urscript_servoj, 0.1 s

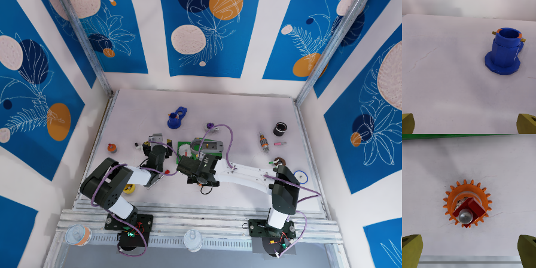R joints 68 101 82 -64 17 69, 173 0 120, 30 1 -95, -2 -100 -2, 76. L joints -27 88 21 44 -33 -14, 361 226 91, 93 14 -34, 15 -99 -1, 81. Camera -165 18 991, 55 0 -84, 4 -100 3
servoj([1.1942, 1.7606, 1.4260, -1.1117, 0.2909, 1.2028]) # right
rq_move(46) # right
servoj([-0.4689, 1.5420, 0.3682, 0.7659, -0.5812, -0.2424]) # left
rq_move(33) # left

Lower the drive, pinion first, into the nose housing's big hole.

servoj([1.2053, 1.7668, 1.4180, -1.0876, 0.3241, 1.1823]) # right
servoj([-0.4624, 1.5604, 0.3919, 0.7602, -0.5861, -0.2455]) # left
rq_move(32) # left
